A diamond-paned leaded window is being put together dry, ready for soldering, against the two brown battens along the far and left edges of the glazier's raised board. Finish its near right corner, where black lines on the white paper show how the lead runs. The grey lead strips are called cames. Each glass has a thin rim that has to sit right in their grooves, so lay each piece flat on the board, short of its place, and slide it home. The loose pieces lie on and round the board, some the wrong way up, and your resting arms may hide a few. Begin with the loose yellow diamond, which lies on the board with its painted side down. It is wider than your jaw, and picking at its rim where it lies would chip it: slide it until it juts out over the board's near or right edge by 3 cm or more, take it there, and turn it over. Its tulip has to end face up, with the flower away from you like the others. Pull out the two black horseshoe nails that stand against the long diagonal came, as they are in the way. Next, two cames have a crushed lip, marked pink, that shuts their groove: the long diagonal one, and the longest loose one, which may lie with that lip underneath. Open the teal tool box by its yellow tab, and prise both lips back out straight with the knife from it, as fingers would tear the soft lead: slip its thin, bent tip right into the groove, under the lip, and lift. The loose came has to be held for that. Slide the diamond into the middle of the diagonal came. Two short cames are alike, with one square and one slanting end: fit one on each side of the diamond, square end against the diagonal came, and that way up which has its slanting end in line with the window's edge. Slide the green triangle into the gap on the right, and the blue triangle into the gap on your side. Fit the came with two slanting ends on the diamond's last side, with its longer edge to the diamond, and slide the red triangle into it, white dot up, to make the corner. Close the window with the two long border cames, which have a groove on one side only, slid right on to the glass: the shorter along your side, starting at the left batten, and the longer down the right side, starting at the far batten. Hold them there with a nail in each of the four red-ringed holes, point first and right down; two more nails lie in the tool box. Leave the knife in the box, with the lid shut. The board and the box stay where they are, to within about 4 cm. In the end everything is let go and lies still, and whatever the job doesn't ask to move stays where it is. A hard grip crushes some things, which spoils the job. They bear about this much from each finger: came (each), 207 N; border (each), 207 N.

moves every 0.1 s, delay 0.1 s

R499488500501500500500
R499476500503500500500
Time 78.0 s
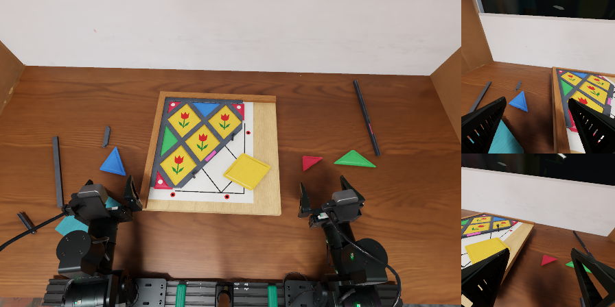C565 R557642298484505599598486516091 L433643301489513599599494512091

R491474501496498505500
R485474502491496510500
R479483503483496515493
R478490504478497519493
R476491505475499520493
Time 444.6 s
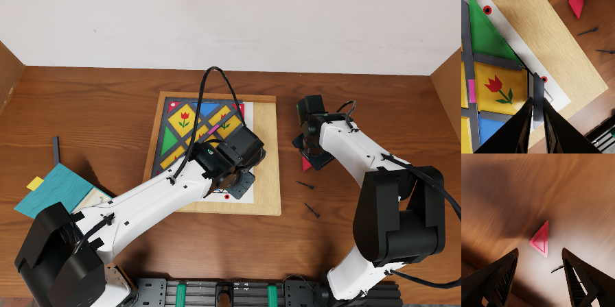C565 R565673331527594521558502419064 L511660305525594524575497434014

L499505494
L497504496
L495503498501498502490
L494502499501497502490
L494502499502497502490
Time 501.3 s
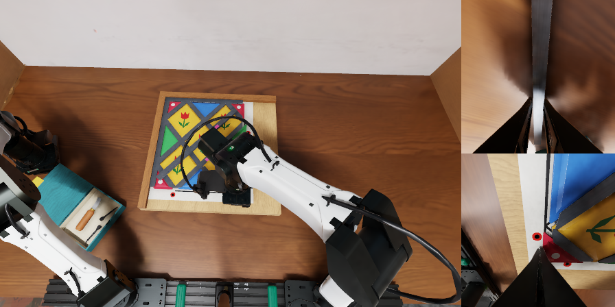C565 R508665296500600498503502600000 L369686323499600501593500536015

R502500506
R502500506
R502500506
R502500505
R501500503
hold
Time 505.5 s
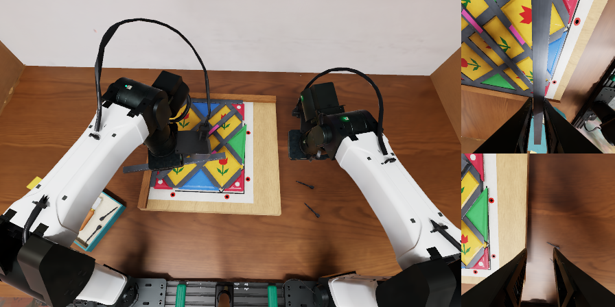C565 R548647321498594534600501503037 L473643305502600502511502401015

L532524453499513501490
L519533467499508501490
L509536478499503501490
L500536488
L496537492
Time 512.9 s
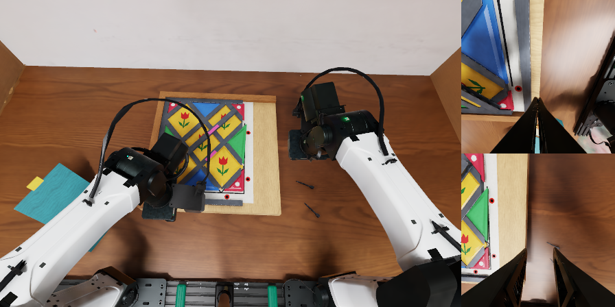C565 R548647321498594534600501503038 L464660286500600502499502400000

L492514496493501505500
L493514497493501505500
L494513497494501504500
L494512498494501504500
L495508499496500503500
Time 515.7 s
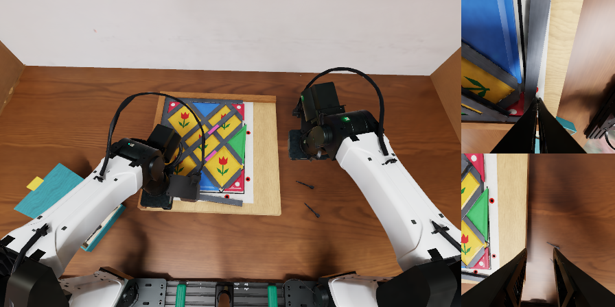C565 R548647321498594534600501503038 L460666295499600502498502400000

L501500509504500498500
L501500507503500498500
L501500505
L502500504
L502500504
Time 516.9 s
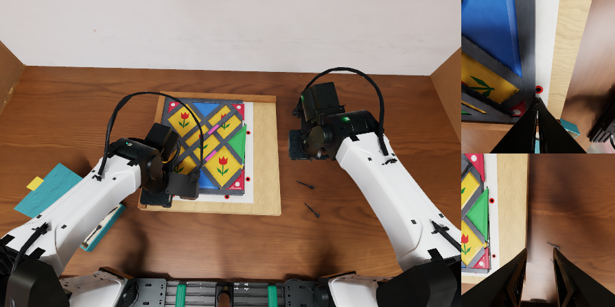C565 R548647321498594534600501503036 L460667296500600504498504400000

R470514474494502502487 L500496491
R477515476494503502491 L500495490
R479518475493504501484 L500495492
R477518473493505500486 L501496494
R472520468493504500492 L501497494
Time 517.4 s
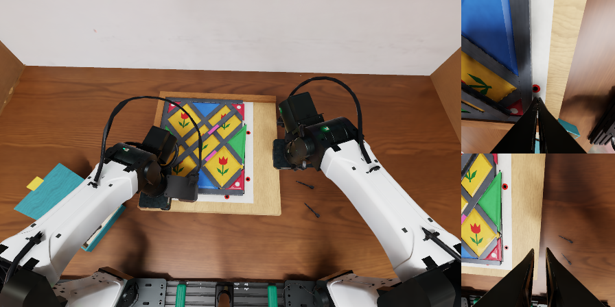C565 R537649314495595529600504504012 L460667295501600506498506400000

R480516475494505500500 L501497494
R481517476494506499494 L501492494503500499500
R479517475494506498495 L501487495505500498500
R476520472494505497500 L501485496506500498500
R482521475494505497500 L501488496505500498500
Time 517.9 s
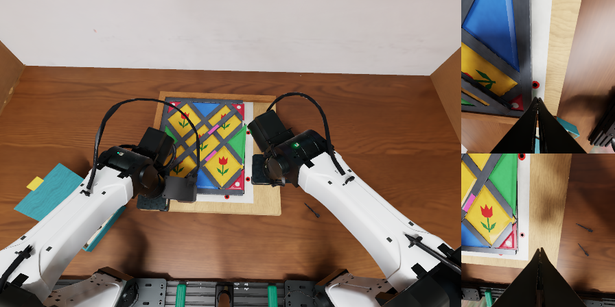C565 R525653305494597524600506503000 L460664295502599511498511401000

R488524480494505496500 L501488495505500498500
R492525485494505496500 L501488494505500498500
R494526487494504496500 L501488494505500498500
R496524489496504496500 L501490495504501498500
R498520492497503496500 L501495495
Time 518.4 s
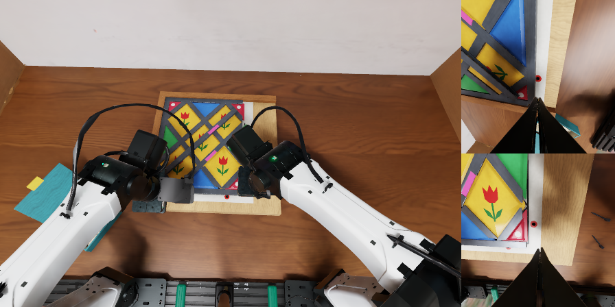C565 R518657299495598520600505500000 L459659294506598520499520402000

R501520494497502496500 L501498496
R502521496497502496500 L501500496
R502523496497501496500 L501501496
R502523496497501496500 L502501496
R502523495497501496500 L502501496
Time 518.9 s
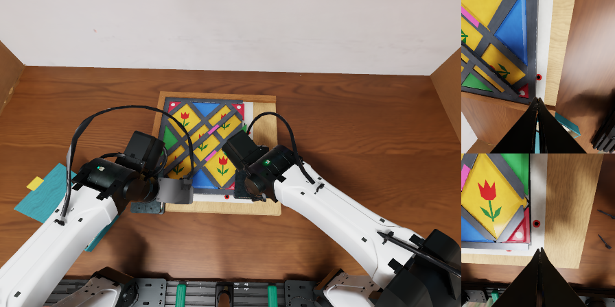C565 R517660298495598520600505499000 L459658294506597521499522402000

R503520495497501496500 L502500497
R504517495497501496500 L501500498
R504515496497501497500
R504514496497501497500
R504514495497501496500
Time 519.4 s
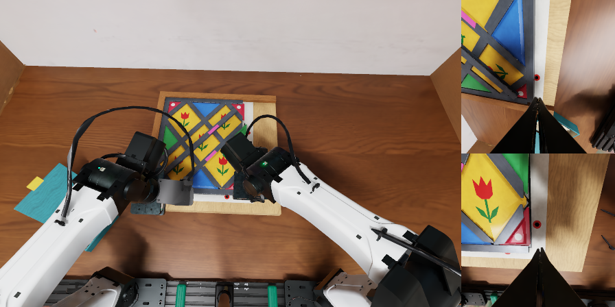C565 R516662298496598520600505499000 L460658293506598521499521402000

R504511496498501497500
R502506498
R501502499
hold
R495501500
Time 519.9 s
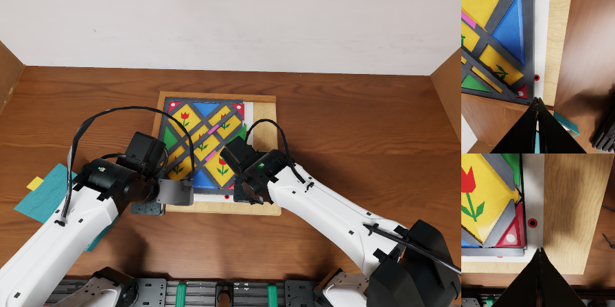C565 R517665297499598518600502498000 L460658293506598521499521402000

R491501500
R488500501
R487497503
R486496505
R484496504
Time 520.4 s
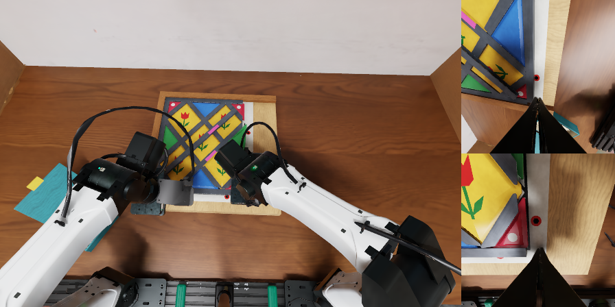C565 R516666296501598518600499498000 L460658293506598521499521402000

R483496504500500503500
R482496504500499503500
R484496503500499504500
R487496503500500504500
R489496502500500504500
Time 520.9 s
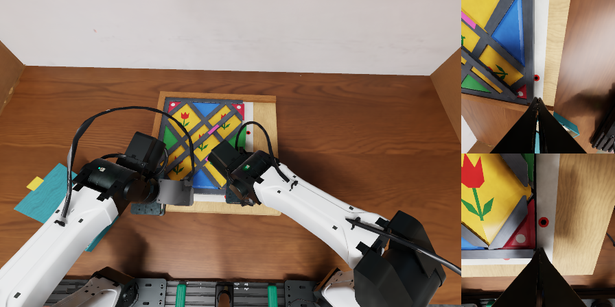C565 R513666297502598518600498498000 L460658293507598520499521402000

R489496502499500504500
R489496502499499504500
R489496502499499504500
R491496502500499504500
R493496502500499503500
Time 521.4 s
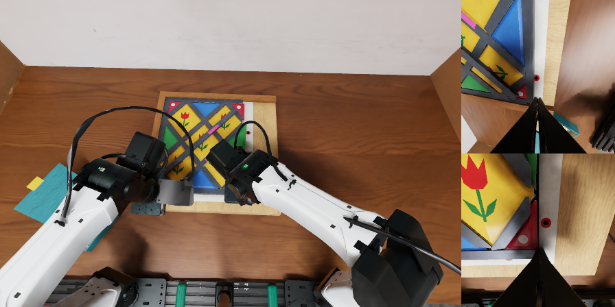C565 R513666297502598518600498497000 L460658293507598520499521402000

R493496502500499503500
R493496502500499503500
R494496502501499503500
R494496502501499503500
R495496502
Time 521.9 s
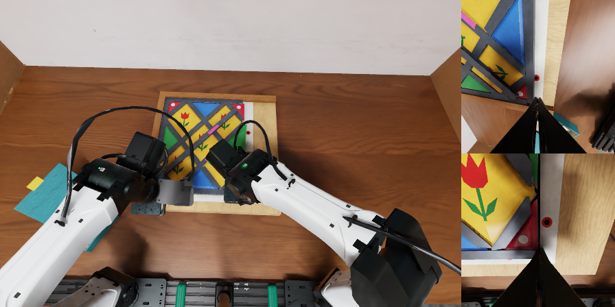C565 R512666297502599517600499497000 L460658293507598520499521402000

R497496501
R500496499
R502496497
R505496495
R504496496
R505496496
R506497498
R504497498
R501497498
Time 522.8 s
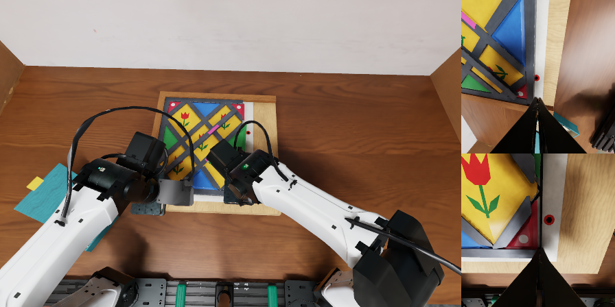C565 R512666296500599516600501498000 L460658293507598520499521402000

R499497499
R497497499
R498497500
R499497501
R500497502
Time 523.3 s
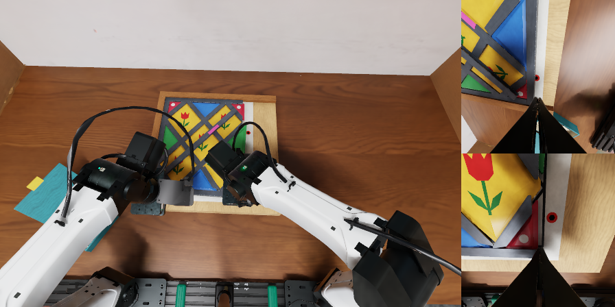C565 R511666295499599516600501498000 L460658293507598520499521402000

R500497502
R500497502
R500497502
R500497502
R500497502
R505496499
R510495497
R510495491
R509496485
R508499480
R507503478
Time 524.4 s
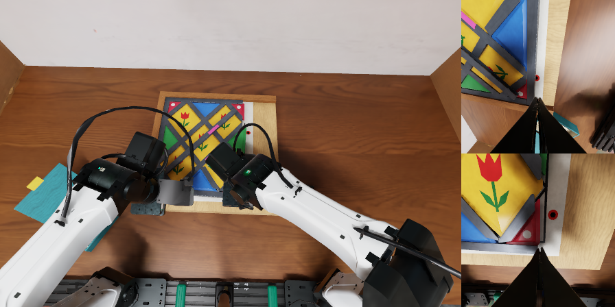C565 R510664294496598518600504499000 L460658293507598520499521402000

R504504483499502497500
R503505490499503496500
R503506494499503496500
R506505497499503496500
R505505499499502496500
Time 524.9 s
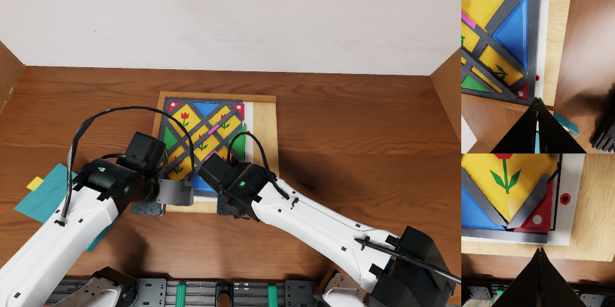C565 R507664289495598518600505500000 L460658293507598520499521402000

R503504500500502496500
R501504500500502496500
R501505500500502495500
R502504501500502495500
R506504501500502495500
